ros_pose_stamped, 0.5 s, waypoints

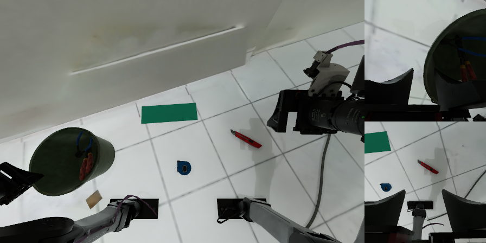R 274 -275 322, 51 1 -86, -2 -100 -2, 87. L 116 558 163, 47 23 -85, 65 -75 15, 48. Camera 135 18 696, 36 1 -93, 0 -100 -1
right_pose: {position: {x: 0.2740, y: -0.2751, z: 0.3221}, orientation: {x: -0.964, y: 0.010, z: -0.264, w: 0.006}}
right_gripper: {position: 0.0870}
left_pose: {position: {x: 0.1164, y: 0.5581, z: 0.1629}, orientation: {x: -0.895, y: -0.355, z: -0.269, w: 0.022}}
left_gripper: {position: 0.0481}

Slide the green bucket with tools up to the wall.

right_pose: {position: {x: 0.2740, y: -0.2751, z: 0.3222}, orientation: {x: -0.964, y: 0.010, z: -0.264, w: 0.006}}
left_pose: {position: {x: 0.1229, y: 0.5544, z: 0.1632}, orientation: {x: -0.895, y: -0.354, z: -0.271, w: 0.022}}
left_gripper: {position: 0.0000}
